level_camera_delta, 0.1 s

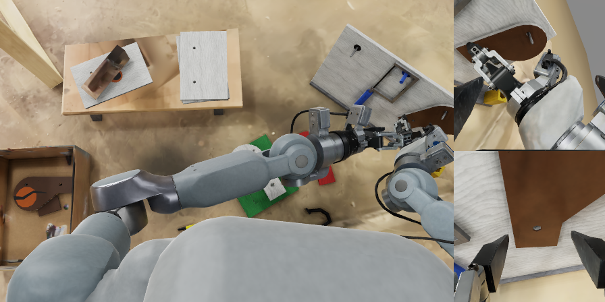R 497 1053 284, 35 66 66, 70 29 -65, 62. L 404 910 231, 91 31 27, 39 -86 -33, 101. Camera 1190, 0 98 20, 100 0 0

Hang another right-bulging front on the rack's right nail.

R491481480500500500501 L469507498513516506501
